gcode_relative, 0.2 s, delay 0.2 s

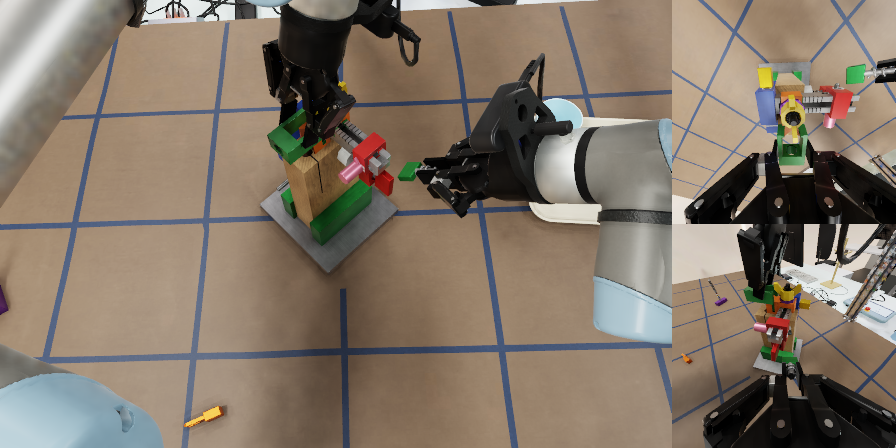R 507 -128 227, 39 63 -66, 84 -54 -1, 17. L 548 41 276, -23 22 -95, -75 -67 3, 41. Camera 170 -22 809, 41 3 -91, -2 -100 -4

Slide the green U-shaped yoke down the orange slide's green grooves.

T1 G91 G1 X0.0 Y0.0 Z0.0 A0.0 B0.0 C0.0 S0.5
T2 G91 G1 X0.0 Y0.0 Z-1.8 A0.0 B0.0 C0.0 S1.0
